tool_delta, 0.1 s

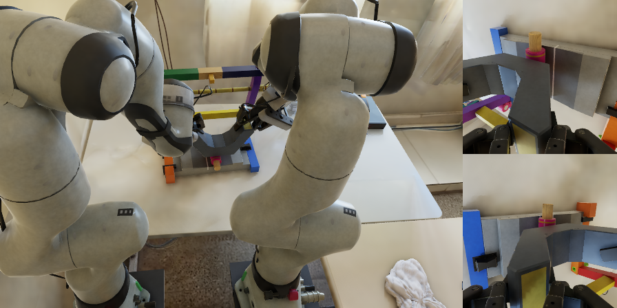R 89 765 808, -56 83 2, -82 -54 -19, 40. L -66 766 778, 41 78 47, -83 54 -16, 40. Camera 922, 5 74 67, 100 -7 0

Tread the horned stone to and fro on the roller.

R498486496502499501460 L500491510500500498460
